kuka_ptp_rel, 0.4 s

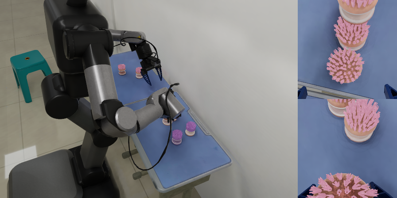R joints 2 -50 14 -107 112 -55 43, 315 -227 120, 30 48 -82, 84 -54 0, 50. L joints -31 35 -32 -88 -115 -65 -39, 389 58 134, 11 -56 -82, -98 -20 0, 74. Camera -149 -959 997, 33 68 -66, 90 -44 0

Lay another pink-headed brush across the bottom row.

R: PTP_REL {A1 -23.36, A2 8.65, A3 10.07, A4 18.48, A5 -3.54, A6 -8.25, A7 -11.60}
R: GRIP(37.6)
L: PTP_REL {A1 17.09, A2 9.19, A3 9.91, A4 -8.87, A5 -1.34, A6 8.43, A7 -8.36}
L: GRIP(75.1)
